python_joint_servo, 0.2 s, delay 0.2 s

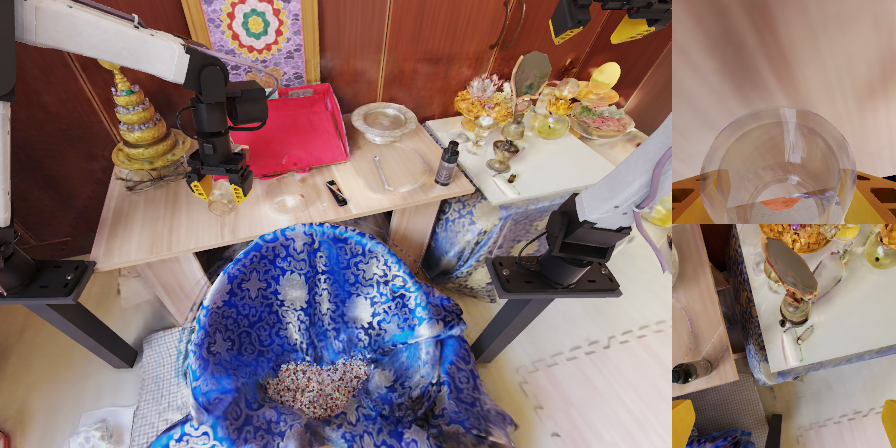R joints -12 78 98 -83 -6 -12, 281 -507 306, 47 1 -88, 2 -100 0, 94. L joints -57 121 91 -70 11 -49, 171 145 42, -23 4 -97, -12 -99 -1, 54. Camera -315 -68 500, 67 -2 -75, -2 -100 1
right.servo_j([-0.213, 1.354, 1.704, -1.445, -0.103, -0.203])
right.gripper.move(0.094)
left.servo_j([-1.001, 2.116, 1.593, -1.214, 0.184, -0.858])
left.gripper.move(0.054)

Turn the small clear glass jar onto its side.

left.servo_j([-0.998, 2.146, 1.579, -1.200, 0.205, -0.843])
left.gripper.move(0.048)
